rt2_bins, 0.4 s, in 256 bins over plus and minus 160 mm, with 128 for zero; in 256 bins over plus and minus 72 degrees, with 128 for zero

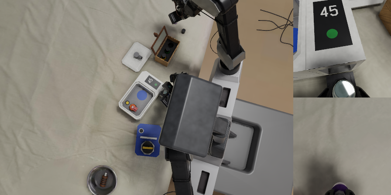R 255 -509 117, 27 -25 -93, -70 -72 -1, 12. L 200 -148 63, 34 -19 -92, -50 -87 0, 24. Camera 235 71 1062, 5 -17 -98, -96 -28 0

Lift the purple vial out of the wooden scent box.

0 130 124 87 129 128 130 255 127 128 126 128 128 128 226
